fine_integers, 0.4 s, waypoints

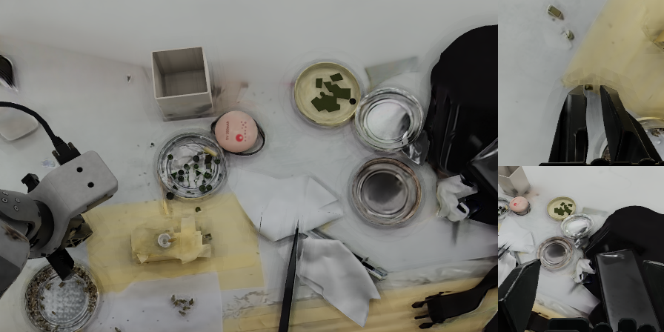R 167 -276 188, 75 33 -57, 39 -92 -3, 82. L 240 187 15, 12 -23 -97, -85 -53 2, 12. Camera 97 14 711, 26 -3 -96, -13 -99 0
16652,-27576,18792,-25660,-4945,-13249,8180,23996,18693,1528,26061,-14433,3315,1175

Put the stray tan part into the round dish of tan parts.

16650,-27577,18799,-25663,-4952,-13251,8180,24120,18776,1211,26165,-14417,3338,1105
